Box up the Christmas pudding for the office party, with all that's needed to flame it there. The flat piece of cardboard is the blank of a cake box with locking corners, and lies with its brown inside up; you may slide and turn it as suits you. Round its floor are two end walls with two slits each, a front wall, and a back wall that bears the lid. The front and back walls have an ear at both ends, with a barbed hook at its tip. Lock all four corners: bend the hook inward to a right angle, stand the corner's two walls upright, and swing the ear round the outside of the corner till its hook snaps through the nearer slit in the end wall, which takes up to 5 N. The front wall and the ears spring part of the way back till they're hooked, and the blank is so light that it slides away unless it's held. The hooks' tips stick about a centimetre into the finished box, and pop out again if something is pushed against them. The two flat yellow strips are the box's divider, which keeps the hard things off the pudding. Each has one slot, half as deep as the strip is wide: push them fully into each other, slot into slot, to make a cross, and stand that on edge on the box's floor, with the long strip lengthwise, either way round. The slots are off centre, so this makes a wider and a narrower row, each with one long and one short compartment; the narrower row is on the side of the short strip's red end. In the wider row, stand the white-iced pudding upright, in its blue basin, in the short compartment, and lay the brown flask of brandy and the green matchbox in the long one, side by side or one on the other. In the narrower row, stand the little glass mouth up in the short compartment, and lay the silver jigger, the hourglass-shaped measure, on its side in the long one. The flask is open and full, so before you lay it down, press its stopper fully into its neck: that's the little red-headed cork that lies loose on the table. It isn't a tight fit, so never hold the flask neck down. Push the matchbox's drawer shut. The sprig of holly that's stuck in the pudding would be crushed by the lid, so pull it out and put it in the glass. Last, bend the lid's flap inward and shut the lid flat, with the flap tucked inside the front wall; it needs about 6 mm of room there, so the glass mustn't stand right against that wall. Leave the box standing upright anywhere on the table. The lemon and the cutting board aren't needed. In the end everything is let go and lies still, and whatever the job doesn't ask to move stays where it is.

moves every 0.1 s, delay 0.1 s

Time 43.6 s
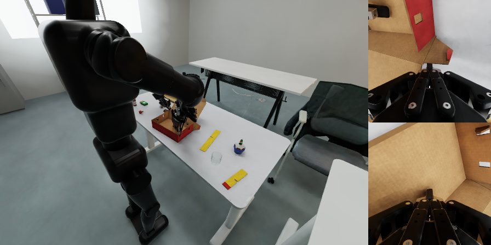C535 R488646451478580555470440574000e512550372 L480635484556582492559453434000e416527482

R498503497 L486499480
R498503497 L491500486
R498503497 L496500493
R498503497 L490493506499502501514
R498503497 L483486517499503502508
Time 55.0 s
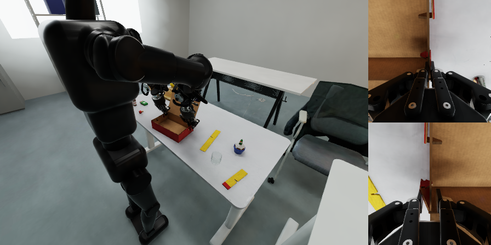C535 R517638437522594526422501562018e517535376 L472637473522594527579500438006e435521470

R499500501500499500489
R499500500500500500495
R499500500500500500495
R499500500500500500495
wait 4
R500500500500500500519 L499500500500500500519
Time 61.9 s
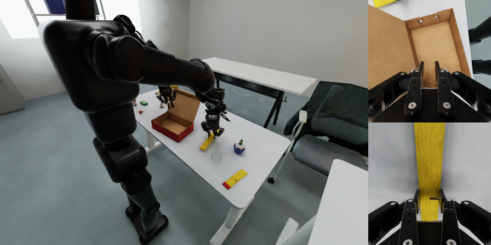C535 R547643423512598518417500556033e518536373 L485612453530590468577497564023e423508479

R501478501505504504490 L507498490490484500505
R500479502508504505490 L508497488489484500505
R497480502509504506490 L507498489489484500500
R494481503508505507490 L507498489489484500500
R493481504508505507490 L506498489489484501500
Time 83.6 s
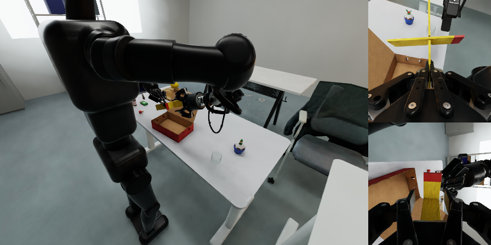C535 R493588416434548557471413539052e530517333 L480597432563557446554518582004e395522489

R524512491493506485510 L500505504504501501496
R529513490494505486507 L500509508507501503496
R525512492495504490500 L501508507507501503496
R524512492496503492507 L501507507507502502496
R528514491496504491506 L501509508508502503496
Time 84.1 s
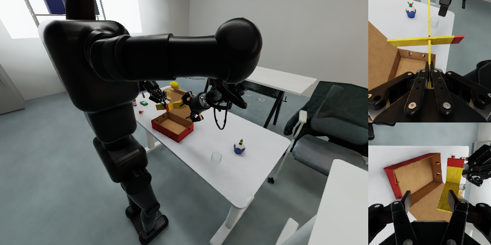C535 R505594411452567556457426551064e529511328 L480600435560563451554514583004e396521489

R533517490495505490500 L501509509508502503496
R520510494497503493500 L501505504505501501496
R521510494497502494506e499504495 L501506506505501502496
R527514491496503492506e500505496 L500508507507502503496
R532518489496505491500 L502509509508502503496
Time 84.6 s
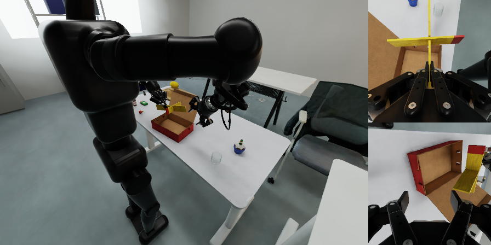C535 R518601407466577554449437559072e529511327 L479605439555572457555507583004e399519488

R520511492497503494500 L501506505505501502496
R521511492497502494505 L501506505506501502496
R528514491496503492505 L500508507508502503496
R532517490495504491500 L501508506508503503496
R519512494497502495500 L502505504505502502496
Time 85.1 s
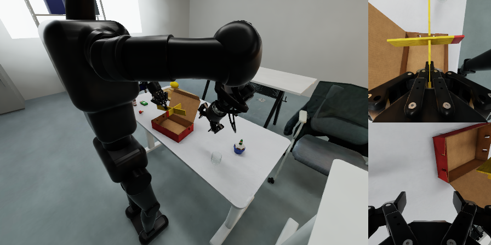C535 R532608403481584550445448566078e529512327 L479609443550580466557500582004e403518488

R520511494497502495505 L502506504505501502496
R527514491496503492505 L501509506507501502496
R532517489496504490500 L501510506508502503496
R519512493497502494500 L501506503505502502496
R520511493497502494505 L502506502505502501496
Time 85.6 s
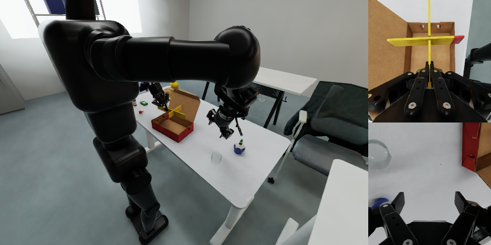C535 R545615399495589546442460571082e530514329 L479613446545585474559493580004e408518486

R528513492496503491505 L500510504507501502496
R532516489495504490500 L500512503508502503496
R518511494497503494500 L501507500504502502496
R519510494496503493500 L502509500504501502496
R526512493495504489500 L501514502506501502496
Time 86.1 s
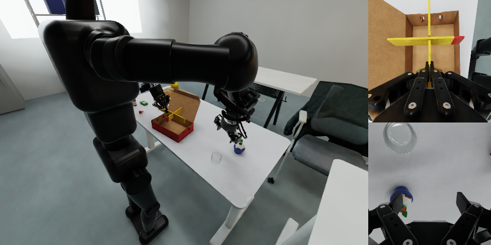C535 R556620396508591541441471576086e530516331 L479617448542589481561488578004e412519485

R526512493496504489500 L500514499505501502496
R520510494496503491500 L500508498502501502496
R518508495495503490500 L500503498e509494496
R514506497496503491500 Le508492497
R509506498498502494500 L502498500
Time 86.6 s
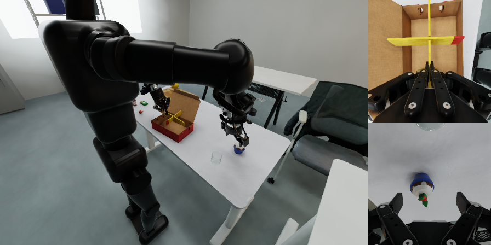C535 R570625392531590532444490582086e531520335 L479622448538591486562486577004e416520483

R506506500498501496500 L502499499
R506506500498501496500
R506506501499501496500e499509503
R505506500498502496500
R505506501498502497500
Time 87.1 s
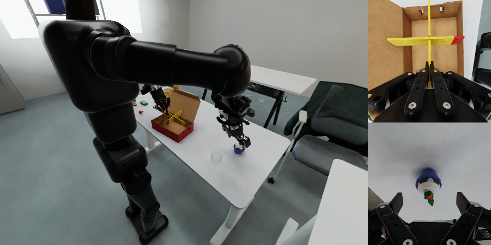C535 R574627392539588528445498584086e531523337 L479621448539591486563485577004e417519483

R504506502499501497500 Le505494498
R503504501 Le506493497
R500502500
hold
hold
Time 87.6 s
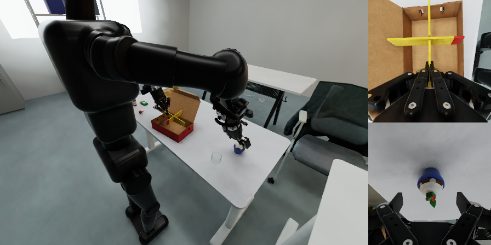C535 R575629392543587526447501585086e530525339 L479621448539591486563485577004e419518482

hold
R505511504 L499508501
R510522508 L500516501
R508524509 L498517496
R506521507 L498513492
R506518506 L499512492498500500496
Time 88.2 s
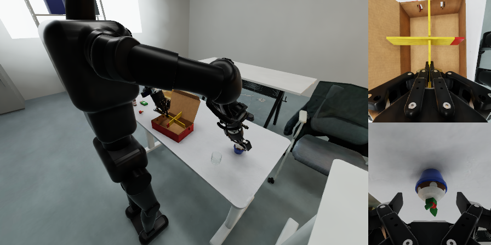C535 R579636395543586526447501585086e529531344 L479626448539591486562485577004e420521481

R506518506 L499513494495500500496
R503511504500500500460 L498517497492500500496
R499505501500500500460 L499521500490499500496
R499501501500500500460 L498521501491499501496
R499501500500500501460 L498518501493500501496
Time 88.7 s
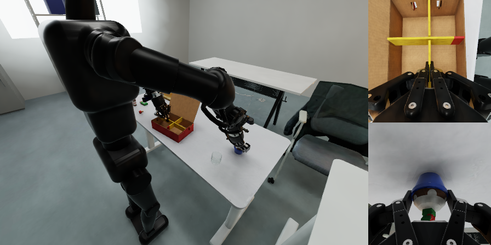C535 R581641397543586526447501585060e527537348 L479634446540588475562494578004e419528480

R499501500500500501460 L498515500495500501496
R499501500500500500460 L498512500497500500496
L499510499
L499509499
L499508499
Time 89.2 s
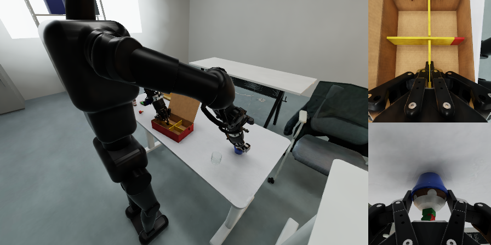C535 R582641397543586526447501585060e527537348 L479640446540587470561500579004e419533479

L499508498
L499508499
L499505498
L499502499
L498501499
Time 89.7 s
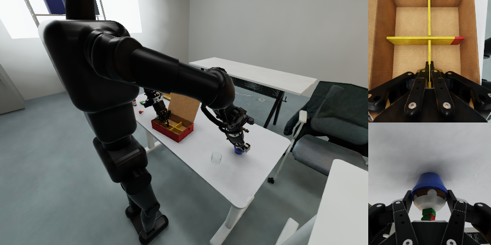C535 R582641397543586526447501585060e527537348 L479643446540587469561500579004e419536478

L498501499
L498501499
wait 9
R500489500 L499501499500500501514
R499478500 L499501499500500501512
R505470501501498499490 L499500499499500500508
R508469502501496498490
R503474504501493498490 L500485502
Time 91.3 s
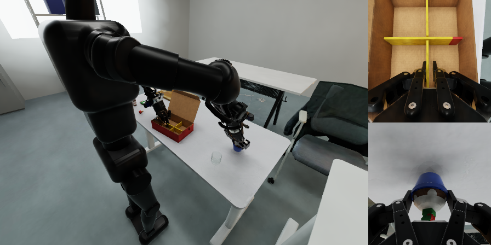C535 R579635397541587527444501583060e529531345 L479643446539586469562500578014e419535478

R498478507501492498490 L501470502
R498483506500493499490 L503467502
R491482510500490499490 L504468504501497501505
R484480514500487499490 L504468505501493502505
R478480519501487499490 L503476511501489503512
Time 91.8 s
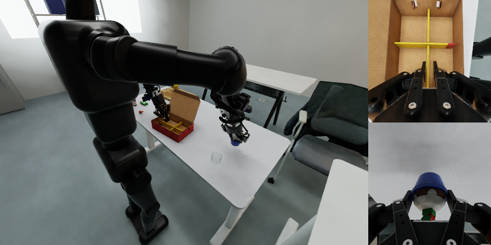C535 R573627400536588532430502572060e530523342 L479631446538588471559501581017e417527482

R478482519501488498490 L498487517501486504510
R484486515501491499490 L497493514500489503506
R484487515501492499490 L493494518500489503511
R480487517500491498490 L488495525501487504510
R480488517500492499490 L489495524501488504506
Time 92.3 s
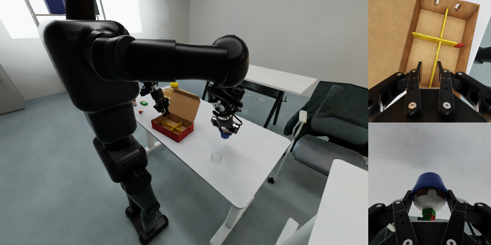C535 R561622407529588538418502558060e531518342 L477626453538590479542504591031e414522484

R482489517501493499490 L487496525500489503511
R481490517501492499490 L484497529500489503510
R479490519501492499490 L481498533500488504506
R490492513501495498490 L488498520500492502500
R489493512501495499490 L488499520501493501509
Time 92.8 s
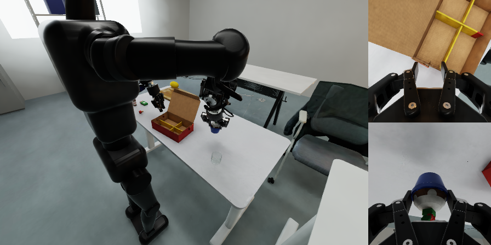C535 R547618415522588542410502544060e531515345 L468625468534593488521506598046e405519487

R484493515500494499490 L483500525500491502509
R479492518500493499490 L478501531500489503506
R488492514501495499490e500501503 L485500522500492502500
R488493514501495499490e500502503 L485500522500493502508
R484495515501495499490 L481501526500492502508
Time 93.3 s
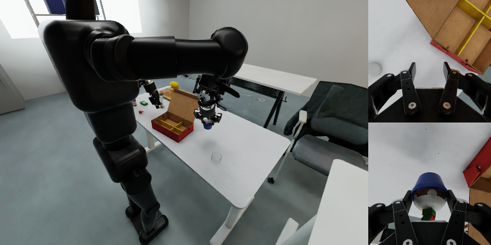C535 R538616420518588543406502534060e530515348 L460625479532594492507506600056e399517489

R478494518501493499490 L477502532501490503506
R487494513501495499490 L485501521500492502500
R487494514501494499490 L485501521500493501508
R483495516501493499490 L481502526500492502508
R478495519501492499490 L477503532501490503505
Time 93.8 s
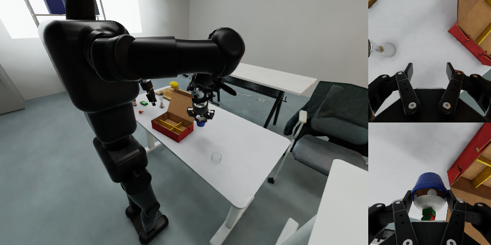C535 R527616426513589545403502523060e530516352 L451626491529596497493506600068e393516489

R487495514501495499490 L485501521500493501500
R487496514501494499490 L484502520500493501509
R484497516501492499490 L480503525500491502509
R480497518501491499490 L476503530500489502506
R489496514501495499490 L484502521500493501500
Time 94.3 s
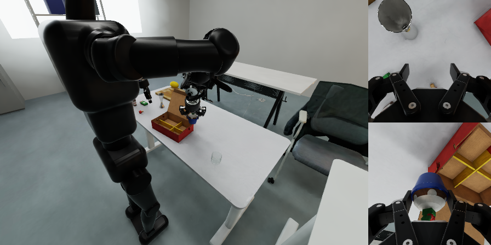C535 R516616432506589545400502510060e528516359 L441627503526597501478505597078e389516489

R490497513501494499490 L483503521501493502508
R488499515501492499490 L480504524500490502508
R484500516500491499490 L476505529500489502505
R492499512500494499490 L483503520500493501500
R495500511501494499490 L483504519500491502500
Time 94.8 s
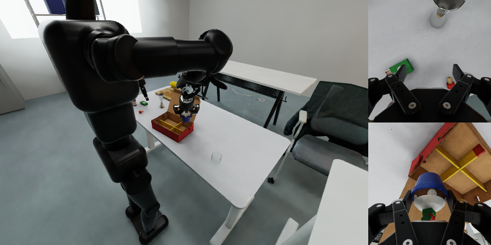C535 R507617437500589545400502496060e526517365 L431629515522597505463504593086e386517489

R494503511501492499490 L479506523500488502500e503504500
R492504511501491499490 L478507525501488502500e504505500
R498502507501495499490 L489504515501494501500
R501505505501497499490 L491505511500493501500
R502509505501496499490 L488506511500490501500
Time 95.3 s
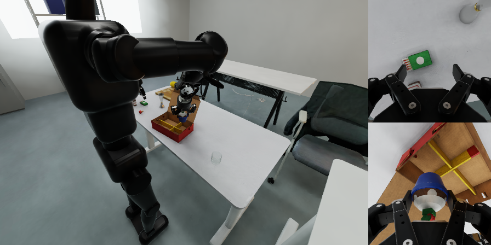C535 R502619440494589545402502483060e524519369 L422631525518598509448502585086e387519489

R502509505500495500490 L488506512500490501500
R503507505500496500490 L491505509500492501500
R505502505 L497503504500496500500
R504499504 L500505501500497500500
R505497504 L500507501500496500500
